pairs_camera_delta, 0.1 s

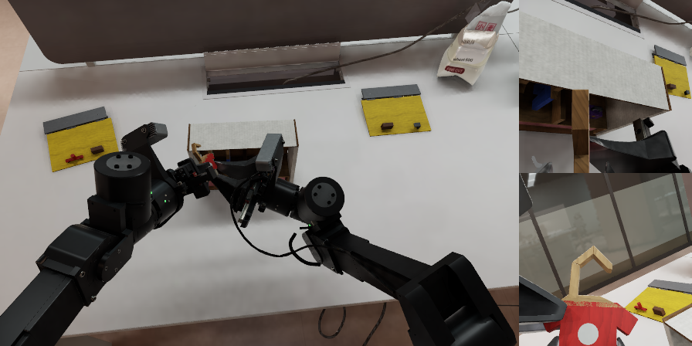R -73 -4 643, -93 -38 0, 25 -60 76, 27. L -100 -6 617, 41 -41 82, 80 -27 -53, 24. Camera 756, 0 -50 -87

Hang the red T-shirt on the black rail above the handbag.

R: rotation rx=+0.1 ry=-0.1 rz=+0.0 grip=-27 | L: position x=+3 y=-6 z=+5 rotation rx=+0.5 ry=+0.0 rz=-0.3 grip=-1
